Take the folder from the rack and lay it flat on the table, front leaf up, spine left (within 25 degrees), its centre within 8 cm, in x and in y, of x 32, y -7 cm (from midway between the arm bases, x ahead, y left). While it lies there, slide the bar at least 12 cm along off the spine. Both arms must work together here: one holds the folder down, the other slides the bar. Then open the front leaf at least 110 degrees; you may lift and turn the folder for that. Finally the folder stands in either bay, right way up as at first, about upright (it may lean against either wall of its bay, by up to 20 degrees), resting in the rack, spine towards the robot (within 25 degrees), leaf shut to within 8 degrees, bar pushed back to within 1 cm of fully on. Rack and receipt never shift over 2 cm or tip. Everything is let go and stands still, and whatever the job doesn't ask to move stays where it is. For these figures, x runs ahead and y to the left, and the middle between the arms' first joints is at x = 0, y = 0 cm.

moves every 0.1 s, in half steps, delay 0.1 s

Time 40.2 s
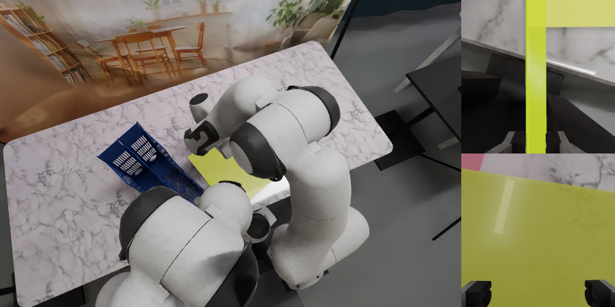C569 R488741346521593471557464426076e524601301 L516747263500600500578500563014e483595250

R512522492 L500486478
R514522493 L501488481
R515522491 L500490489
R515522491497498497500 L499492497
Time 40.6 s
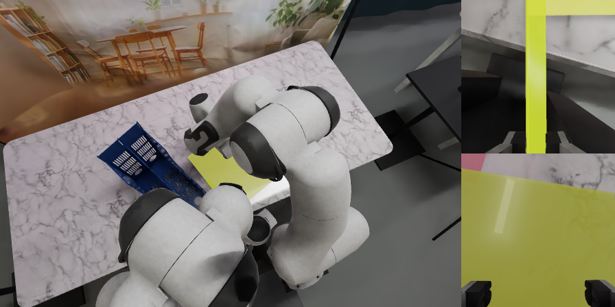C569 R488741346521593472557465426076e524601301 L517746261500600499579501562014e483595249

R515522491497498497500 L498494504
R515522491495498496500 L498496506
R515522491495498496500 L498498506
R515522491495498496500 L498500506
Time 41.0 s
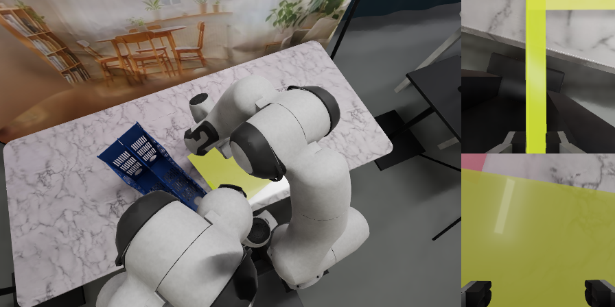C569 R488741346521594472557465426076e524601301 L517745260500600500579500562014e483594248

R515522491495498496500 L498502506
R515522491495498496500 L498502506
R515522491495498496500 L498502506
R515522491495498496500 L498502506
R515522491495498496500 L498502506
R515522491495498496500 L498502506
R515522491495498496500 L500502506
R515522491495498496500 L500502506
R515522491495498496500 L500502504
R515522491495498496500 L500502504
R515522491495498496500
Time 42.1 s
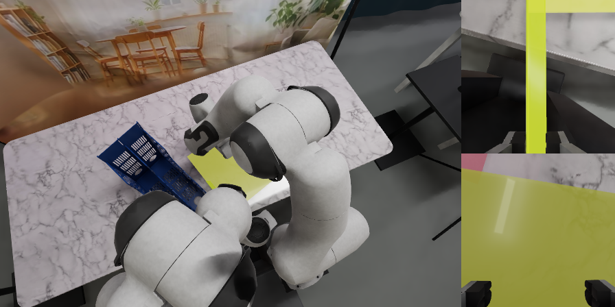C569 R488741346521594472558465426076e524601301 L516745260500600500579500562014e482594248

R515522491495498496500
R515512491495498496500
R515502491495498496500
R518478492
R524454495495500496500
R536428497494504500500
R545402501493506501500
R544392503492508503500 L500502496
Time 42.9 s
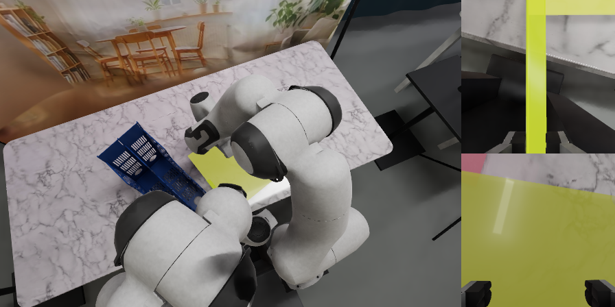C569 R489739346522593471557463427076e526600300 L517745261500600501579500562014e482594248

R552384504491512507500 L498496495
R559384502490514509500 L497488497
R566386503489516511500 L498482499
R579378506488518513500 L495458513
